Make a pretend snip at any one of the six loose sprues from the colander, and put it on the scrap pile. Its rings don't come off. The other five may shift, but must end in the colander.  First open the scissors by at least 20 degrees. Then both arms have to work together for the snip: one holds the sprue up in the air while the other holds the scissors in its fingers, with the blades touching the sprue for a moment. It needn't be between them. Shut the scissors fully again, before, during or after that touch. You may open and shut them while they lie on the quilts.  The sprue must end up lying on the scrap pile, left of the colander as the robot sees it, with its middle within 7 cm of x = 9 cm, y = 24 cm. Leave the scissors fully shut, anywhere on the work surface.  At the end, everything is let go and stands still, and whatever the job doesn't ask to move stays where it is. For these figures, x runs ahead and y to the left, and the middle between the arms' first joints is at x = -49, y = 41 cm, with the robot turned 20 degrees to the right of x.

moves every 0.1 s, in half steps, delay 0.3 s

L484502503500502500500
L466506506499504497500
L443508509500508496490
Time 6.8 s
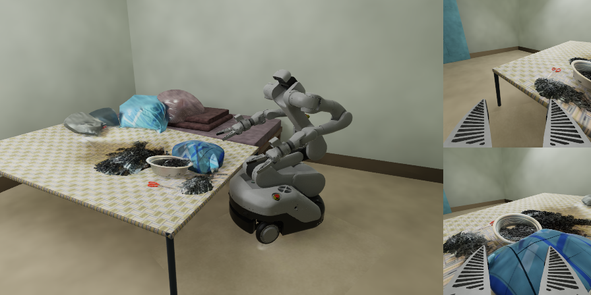C520 R494668744412534468465500594119e653620782 L542675624414540467463498593119e692619680

L431504509499510497490
L426500509497510497495
L424502508497510497492
L423502508497510497492
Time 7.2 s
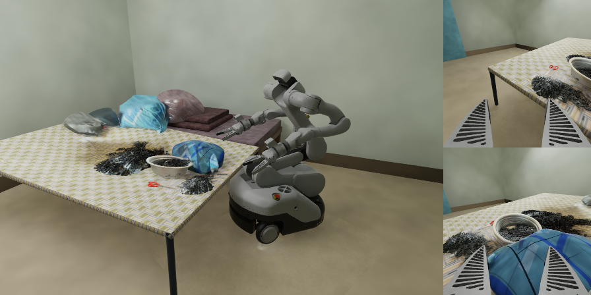C520 R494668744412534468465500594119e653620782 L533677626414542471467498594108e687630675

L423504508499510497500
L449500500498506499500
L447500504498508499492
L436508511499510497492
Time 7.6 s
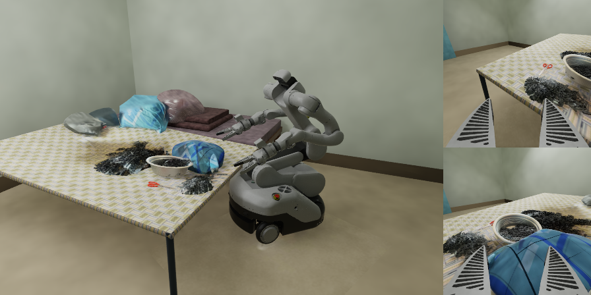C520 R494668744412534468465500594119e653620782 L519679629414545477474500597100e675646665

L426506511497510497500
L449500505499506497500
L448500502499506497492
L437506509500510496492
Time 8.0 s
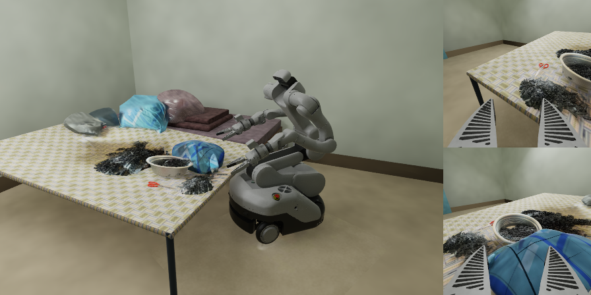C520 R494668744412534468465500594119e653620782 L507681631414547482480501598092e661656657

L426506511497512497500
L449500507498506499500
L449500505499506497492
L437508509500508496492
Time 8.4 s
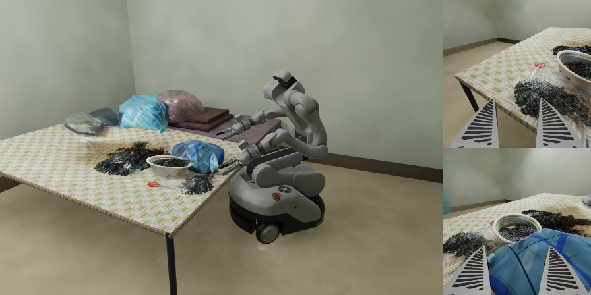C520 R494668744412534468465500594119e653620782 L495683632414549487486502599084e647662650

L426506509500510496500
L449500507499508497500
L449500505498508499493
L438508511499510497493
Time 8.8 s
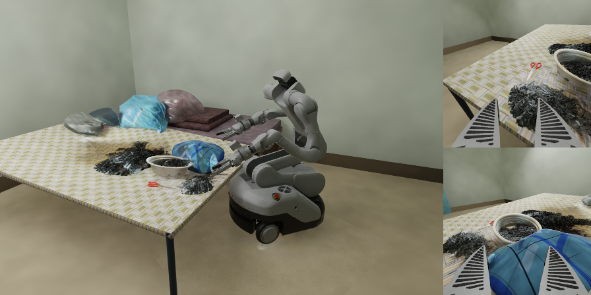C520 R494668744412534468465500594119e653620782 L484685634415552491491503600076e634664644

L427506512500510496500
L449500505499506497500
L449498505499506497492
L436506511500510496492
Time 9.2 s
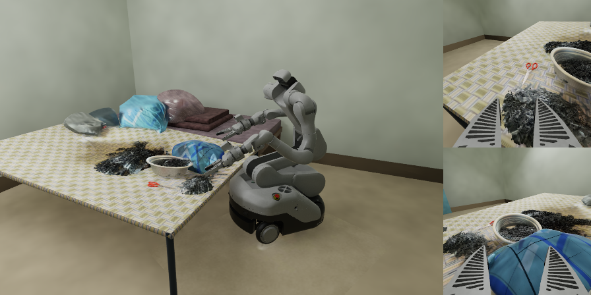C520 R494668744412534468465500594119e653620782 L472686636416554496497504600069e621664639

L426506509500510496500e427476462
L450500503498506499500
L448496496498506499493
L436504506499508497493
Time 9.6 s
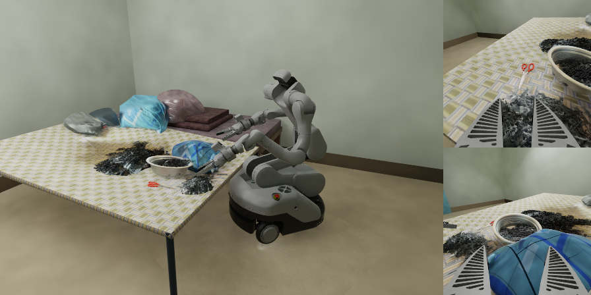C520 R494668744412534468465500594119e653620782 L461689639418557501504503600061e609662634

L424500508499510497500
L449496505498506499500
L448496502498506499492
L435504510500510496492
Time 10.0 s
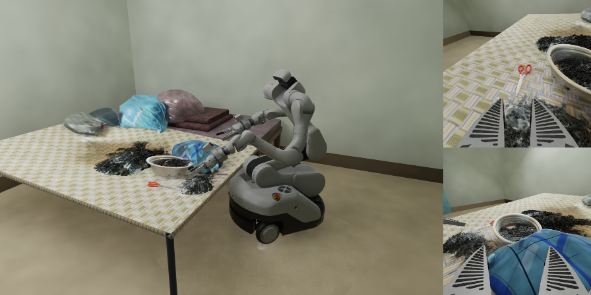C520 R494668744412534468465500594119e653620782 L450691641419558505509504599054e597657629

L424500508500510496500
L448492502
L449496507500506500493
L437510515501508498493
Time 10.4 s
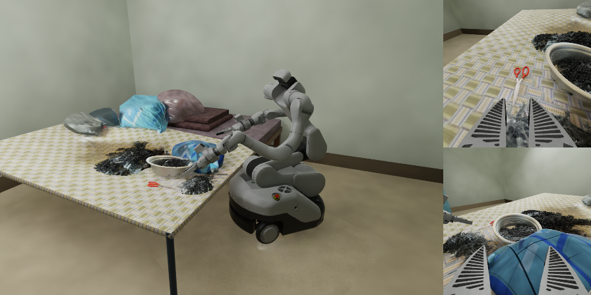C520 R494668744412534468465500594119e653620782 L438693642421561509515505599046e586651627

L432508511500506500500
L435512510
L438520511
L451518512
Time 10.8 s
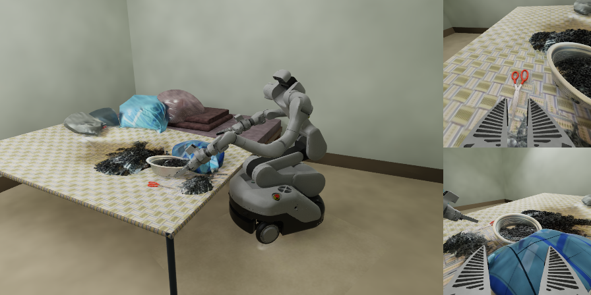C520 R494668744412534468465500594119e653620782 L427695644423562512519504598039e575644626

L459514508500500500494
L464514506500500500494
L468508505
L473506505
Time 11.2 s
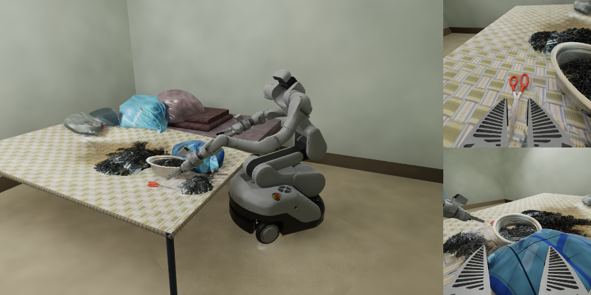C520 R494668744412534468465500594119e653620782 L418701646423562513520504598037e567639629

L478504502
L482502502
L487502501
L487502501
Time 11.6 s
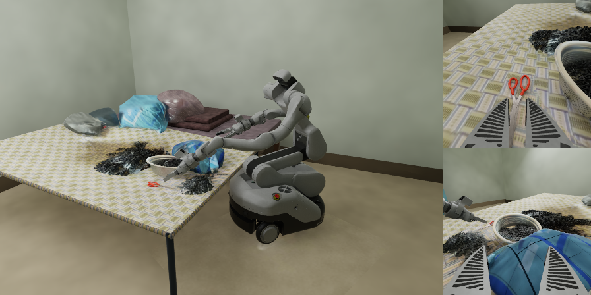C520 R494668744412534468465500594119e653620782 L413703647423562513520504598034e561635631

L487502500
L487500500
L487500501
L489500502
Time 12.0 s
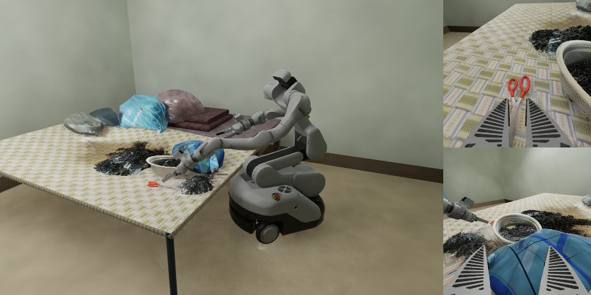C520 R494668744412534468465500594119e653620782 L411705648423562513520504598034e559632632

L494498500
L496496499
L498496499
L498496499
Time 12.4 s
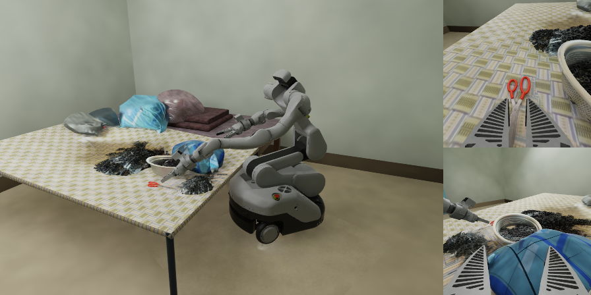C520 R494668744412534468465500594119e653620782 L409705648423562513520504598034e557630633

hold
hold
hold
hold
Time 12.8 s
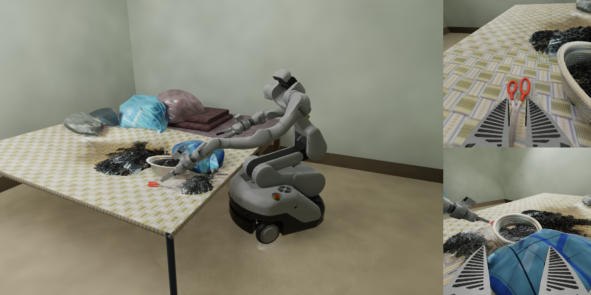C520 R494668744412534468465500594119e653620782 L409705648423562513520504598034e557630633

hold
L501506496
L502508494499502502500
L502510494
L501508496
L503508499
L501506498
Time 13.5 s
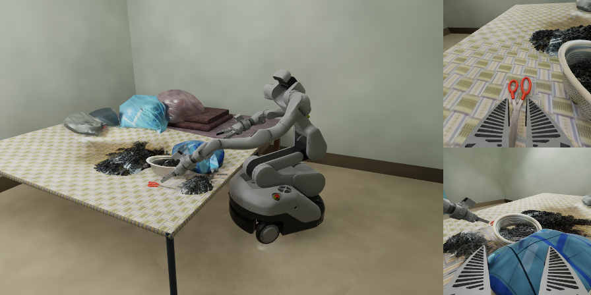C520 R494668744412534468465500594119e653620782 L409706647422561513520505598034e557630633

L501510496501502503500
L501506496
L504508495
L503508497
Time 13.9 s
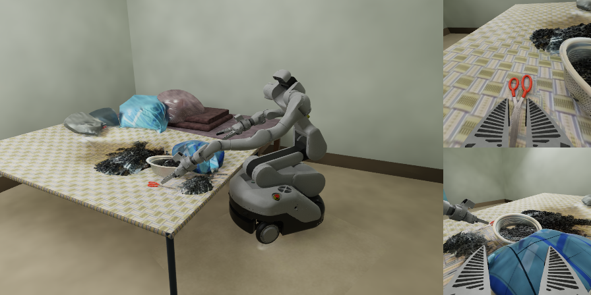C520 R494668744412534468465500594119e653620782 L410707647422561514521505598034e558631633

L503510497500502500500
L501506498
L500504496
L499504497501502503500
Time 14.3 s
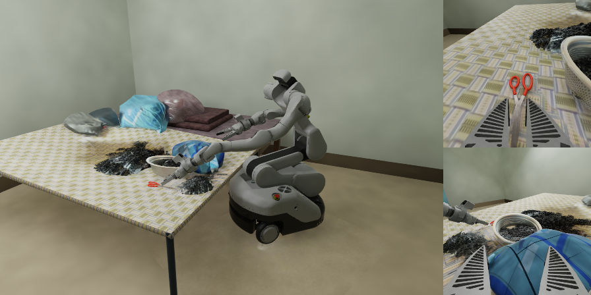C520 R494668744412534468465500594119e653620782 L411710646422561514521505598034e558631633

L498506499
L499506497
L497504501
L498502506
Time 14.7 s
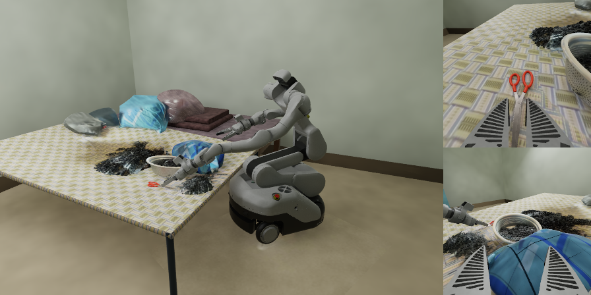C520 R494668744412534468465500594119e653620782 L411712645422561514522505598034e558631632

L498500506
L497500503
L497500503
L496498505
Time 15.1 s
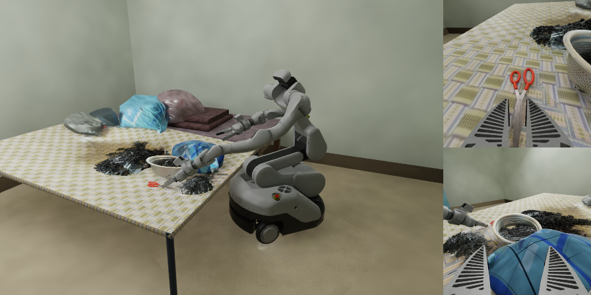C520 R494668744412534468465500594119e653620782 L411713645422561514522504598034e557630633

L499498504
L499500504
L499502504
L499502504
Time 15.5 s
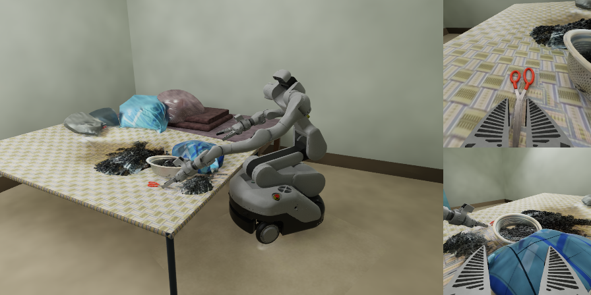C520 R494668744412534468465500594119e653620782 L411713645422560515522504598034e557630633

L499504502
L500500500
hold
hold
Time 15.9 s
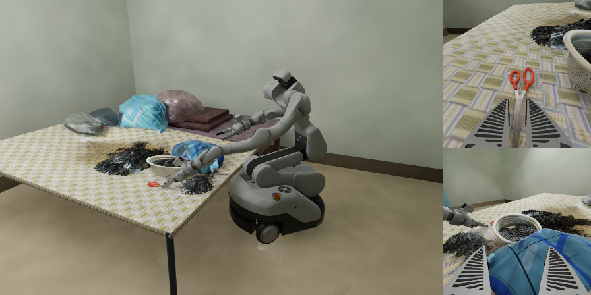C520 R494668744412534468465500594119e653620782 L410713645421560515522505598034e557629633

hold
L500502500500500500466
L500502500500500500466
L500500500500500500486
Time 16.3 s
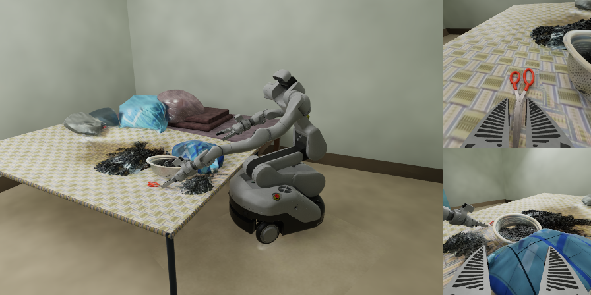C520 R494668744412534468465500594119e653620782 L410713645421560515522504597034e556629633

L500500500500500500486
L499498502500500500486
L499498502
L498500499
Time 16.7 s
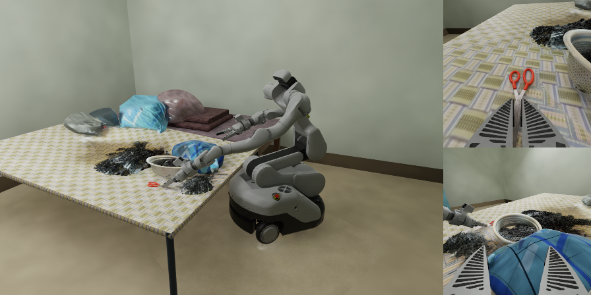C520 R494668744412534468465500594119e653620782 L410714645422560515522505598014e556629633

hold
hold
hold
hold
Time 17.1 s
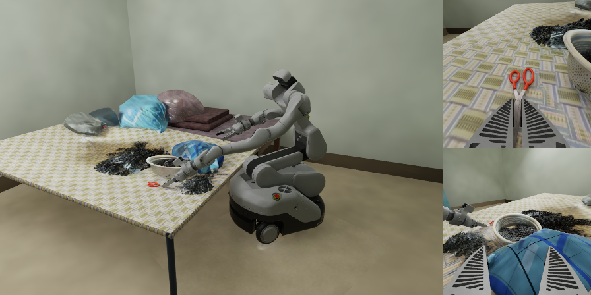C520 R494668744412534468465500594119e653621782 L410714645422560515522504597014e556629633

R488498493502498494500 L503488497
R474494488503496491500 L507478494
R451482476507494488488 L517470478500496500490
R437480468509492482488 L527470467500492500490
R437472468508494484495e301686508 L527476467500492500490
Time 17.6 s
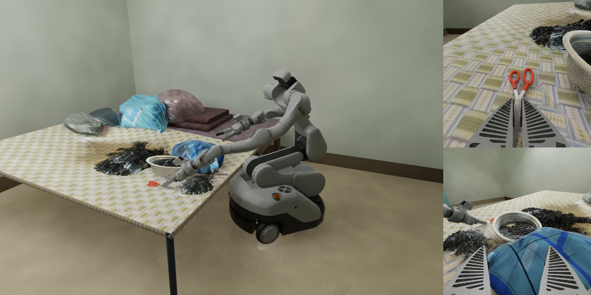C520 R492669743414539468464499593119e647629782 L411711645422560515522505597014e559631632

R434468465507492488491e257672495 L532486459502490501490
R453470478510494497491e325606489 L520494469502492501490
R470472489e412544489 L510504489
R488484498
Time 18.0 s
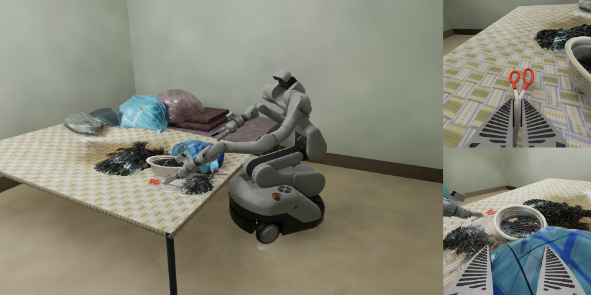C520 R483669738421551466461501592101e626651783 L416705638421560510516505599014e565637629

R496494500
R497498501
hold
hold
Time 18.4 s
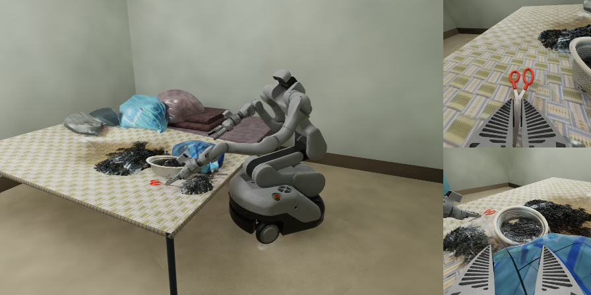C520 R479665737421551466460498592097e610661782 L417706637421560510515505599014e568639628

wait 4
R486500493499498497500 L507496488500496500490
R473500488499496497500 L515494476500492500490
R446496484503496497489 L527496461498488499490
R432496477503494497489e347508574 L538496450499484497490
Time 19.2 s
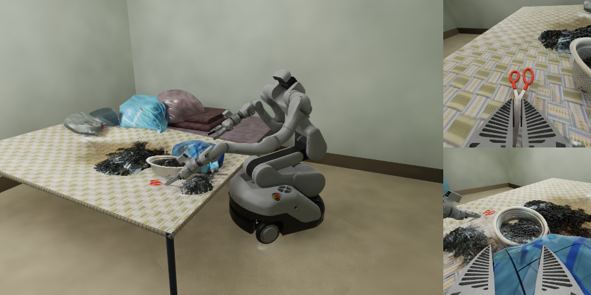C520 R479666736421551465459499591097e606662784 L417705635420560509514504599014e569640628

R422494480505494498500e348502559 L537496452501486498490
R413492483506494496494e340490546 L542500456501486498490
R416494480507494494493 L551502453500484500490
R427496479507494494500 L551504459500486500490
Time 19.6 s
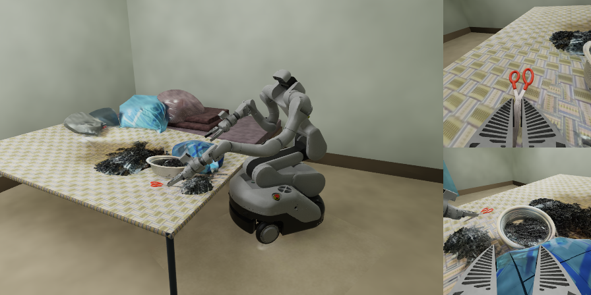C520 R470667731425554462455501589085e587663792 L423703626420560500504505600014e575645627

R435502480510492491500e380462524 L556514465501488498490
R439510480514492486500e377442538 L561516467501488498490
R436506489515494488500 L562516472501488498490
R431504491516494487491 L563518474501488498490
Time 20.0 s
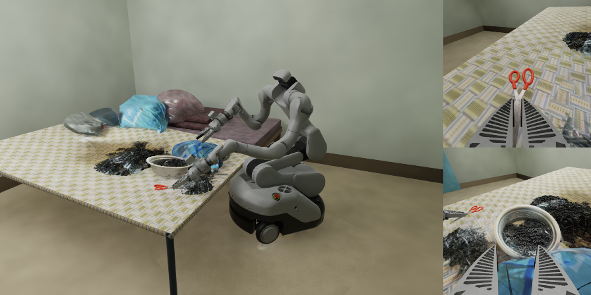C520 R458670725432562460450501586079e561659796 L433702616420560492493505600014e584650627

R432510481515492482491e379410515 L565520473501488498490
R433498492513494488500e401414515 L554520480501492498490
R427492495513496488500 L536522490501496498490
R432506477515492482500 L527522491500496500490
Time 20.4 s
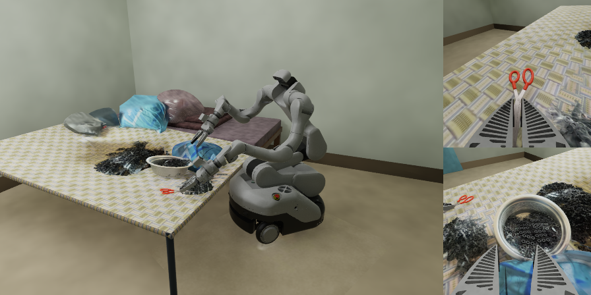C520 R449677719446575463443500582069e539647799 L445704609422560484484505599014e593656629

R437488481510494489500e419434455 L518516492
R441490474509492488492e423416465 L507514498
R431506479513492483492 L500514500
R435484487508496490500 L500514500
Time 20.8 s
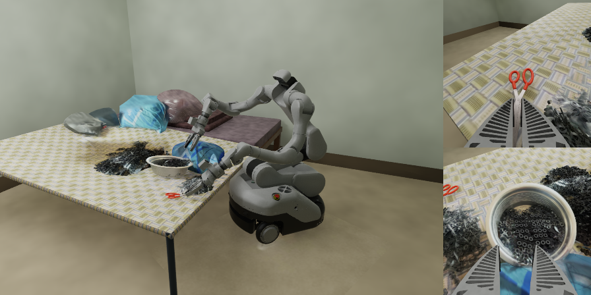C520 R439682716458585469439499579069e520633793 L451708606422560482481504598014e599658630

R441486480504498495500 L499510502
R454528481507496492500 L497508501
R471518481504498495500 L497506501
R478522479501498496500
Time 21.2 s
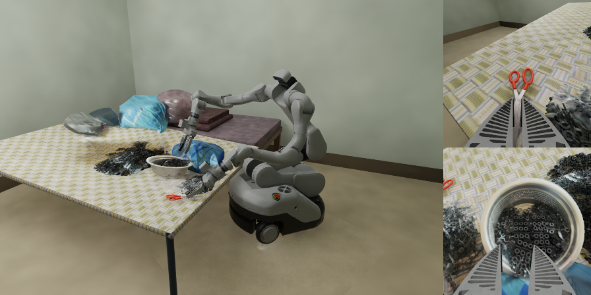C520 R429687714469592475436500577061e509620785 L451710606422560482480504598014e600659630

R475550487504498495500e486478467
R482528485e489474483
R474496488
R485508490500500500500
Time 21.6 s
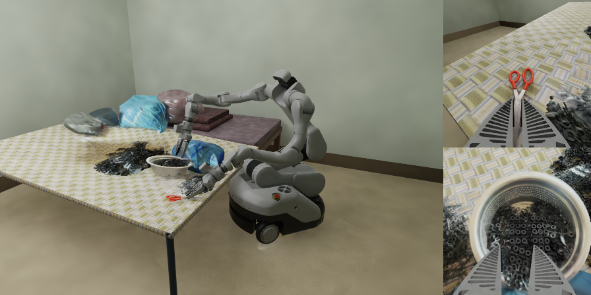C520 R426698712475594478435500576061e505616777 L451711606422560482480504598014e600659630

R491510495 L499500502500500500514
R495496492 L499500502500500500513
R497496497 L499500502500500500512
R496498499
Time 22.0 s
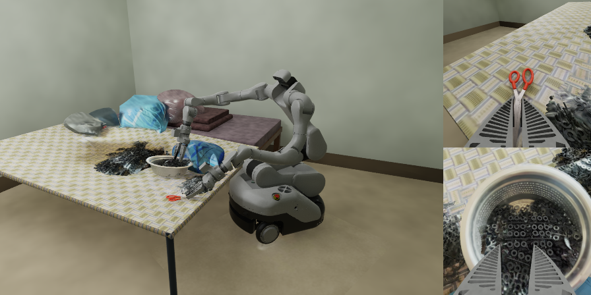C520 R422700711475594478435500576061e504614775 L451711606422560482481504598015e600659630

R498498499
R498496499
R499496497
R499496497 L500494500
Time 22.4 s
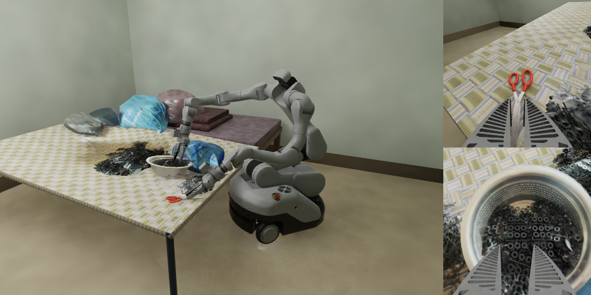C520 R422700711474594478435500576061e504614774 L451711606422560482481504598025e600659630

R498496499 L498490499
R498496499e495478509 L488488498502504494500
R499496497e494476511 L477486498503506491500
R484480496 L472488496505508491500
R491488497 L474494497505508491500
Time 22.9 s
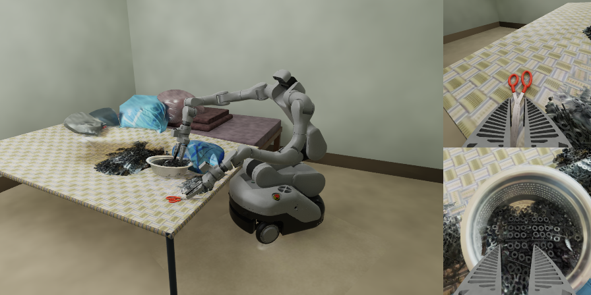C520 R424702711476595479435501576061e504613774 L450710607423561483482504598025e597657629

R498496499 L479498492503506492500
R499496497 L481496495504506495500
R499496497e495480507 L486498497504504495500
R499496497e495476509 L491498497
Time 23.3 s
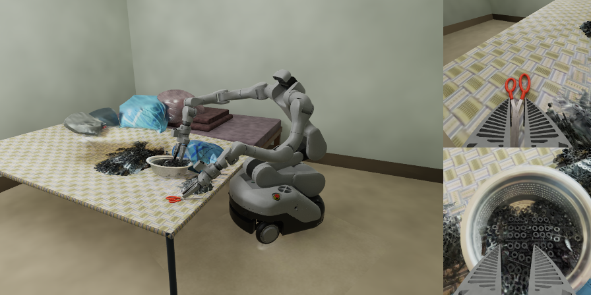C520 R422700711474594478435500576061e503610776 L445709606426566489487503599025e590652625

R486482497 L492500499501502496500
R493488495 L491502501503504497500
R501496496 L490500498503504497500
R501496496 L492498499
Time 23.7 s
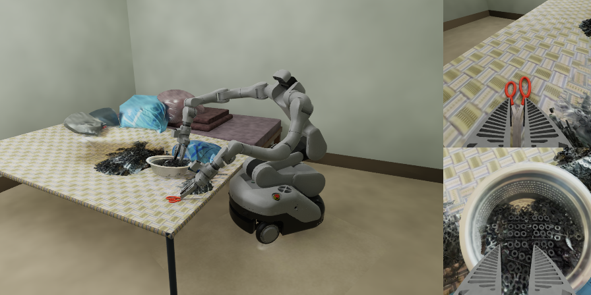C520 R422700711474594479435500576061e503609776 L443709606427568491489502599025e586649622

R500496496 L494496500501502498474
R499496497e497488503 L497498501501502498474
R499496497e497488503 L501498498502500501492
R496488494
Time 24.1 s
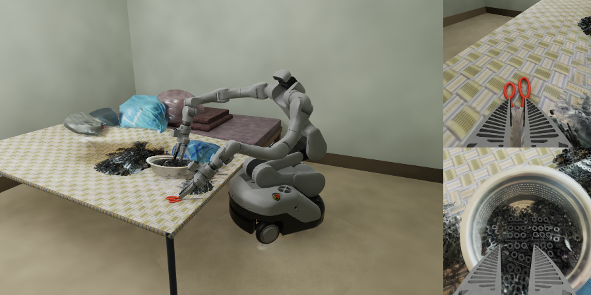C520 R422700711474594478435500576061e503608777 L441709606429570493491501600007e583646621

R500494496
R500496496
R500496496
R500496496
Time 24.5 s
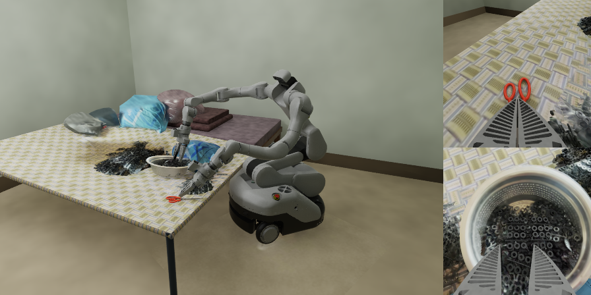C520 R422700711474594479435500576061e503607777 L441709605429570493491501600000e583646621

R500496496
R500496496
hold
hold
hold
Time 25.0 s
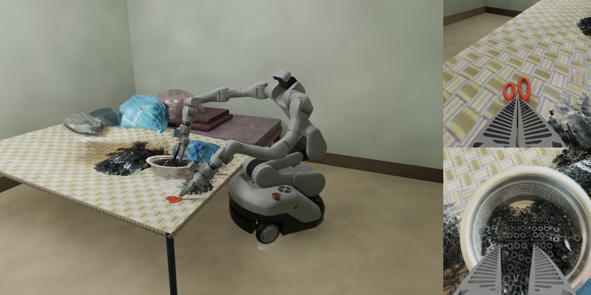C520 R422699711474594478435500576061e503607777 L441709606428570494491500600000e583646621

hold
R499506502498500499500 L496500500
R499510502497498497500 L494502500
R496512505 L492502499
R496508500498500499500 L493500502
R496508500496500499500 L490498503500498500500
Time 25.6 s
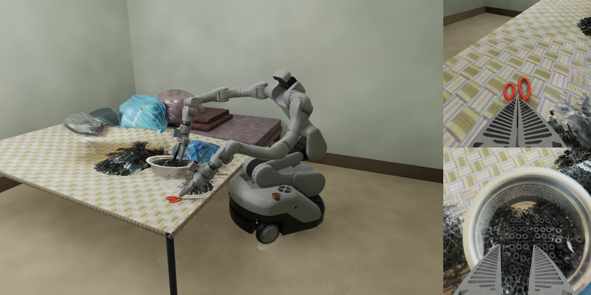C520 R422700710476594477435502576061e503607777 L441709605428570494491500600000e583646621

R498512506497500497500 L490500503
R498514506497500497500e497492497 L490500498
R499512502e497490497 L493500495
R493498495496500499500 L492500497
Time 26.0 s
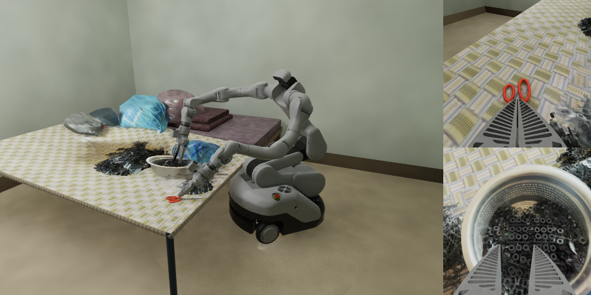C520 R422702710477594474435505575061e503607776 L439709606428570494491499600000e582645621

R498504495497498497500 L492500497498498499500
R496510500497498497500 L491500495
R496506499 L493500495
R496508500 L492500497
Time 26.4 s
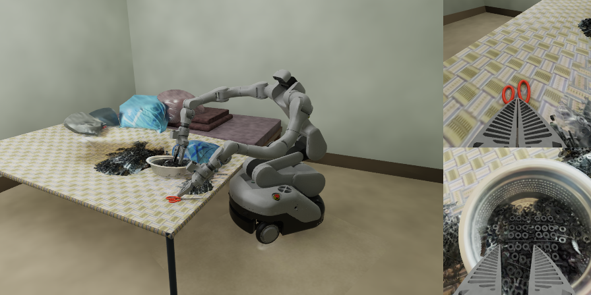C520 R422704711480594473434508575061e502606776 L438709606428570494490499600000e580645621

R497512501498500499500 L491500497498498499500
R499514502 L489500496
R500514504 L492500497
R502516501 L492500497
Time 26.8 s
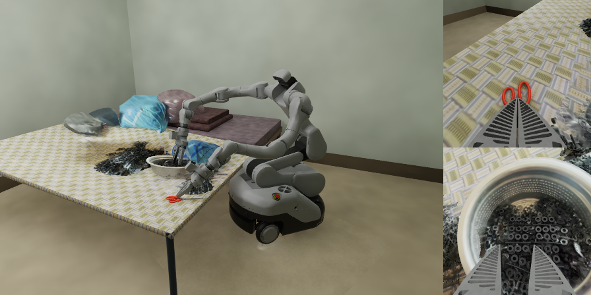C520 R421705710480593470434510574061e502607774 L437710605429570493490499599000e579644622

R502518501 L491500495498496499500
R502520501 L491500495
R502516501 L492500497
R504514501 L495502496
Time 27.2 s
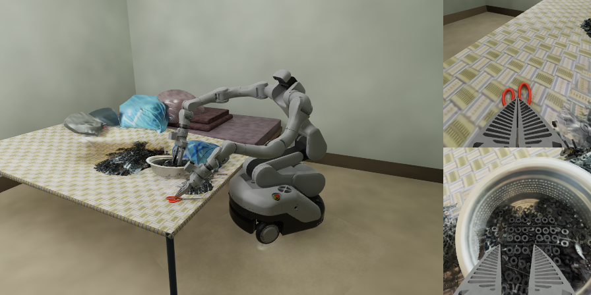C520 R420706709481593470434510574061e502607774 L436710605429570492489500599000e577643622

R503514503 L497504497
R501516503 L500506496
R502516501 L500506496
R504514501 L501508498
